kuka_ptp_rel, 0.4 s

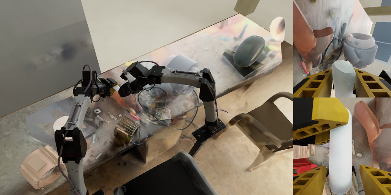R joints 41 111 102 -38 -13 38, 371 -22 218, 35 61 -71, 26 -79 -55, 52. L joints -33 128 121 -36 37 -64, 441 1 221, 17 -82 -55, 17 -53 83, 31. Camera -194 189 1037, 48 -31 -82, -52 -85 2

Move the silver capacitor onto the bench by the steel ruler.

R: PTP_REL {A1 -5.89, A2 1.80, A3 5.97, A4 -6.86, A5 3.40, A6 -5.73}
R: GRIP(52.4)
L: PTP_REL {A1 3.33, A2 -3.88, A3 -2.78, A4 -8.69, A5 -2.87, A6 10.36}
L: GRIP(20.0)
